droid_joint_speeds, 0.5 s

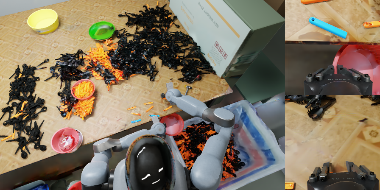R joints 7 57 -65 70 107 -28 33, 665 -158 11, 50 9 -86, 16 -99 -1, 41. L joints 27 -81 44 -83 -103 -1 -69, 431 -117 -67, 40 -15 -90, 24 -93 26, 8. Camera -40 9 1293, 48 1 -87, -2 -100 -2

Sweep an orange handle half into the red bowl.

[-0.06, -0.26, -0.02, 0.47, 0.03, 0.12, 0.20, 0.61, -0.03, 0.01, 0.04, 0.00, -0.04, -0.03, 0.01, 1.00]
